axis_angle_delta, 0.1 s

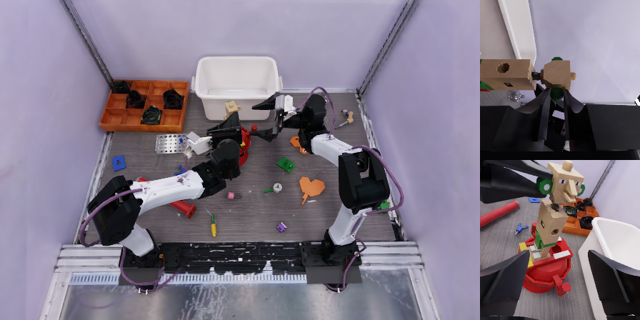R 394 -50 244, 9 99 4, 94 -10 31, 86. L 358 21 301, 99 15 -1, 1 1 100, 18. Camera -171 7 968, 49 -1 -87, -1 -100 0

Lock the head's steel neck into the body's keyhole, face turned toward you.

right position: 0.0 0.0 0.0
left position: 0.0 0.0 -0.3; gripper: 0.2
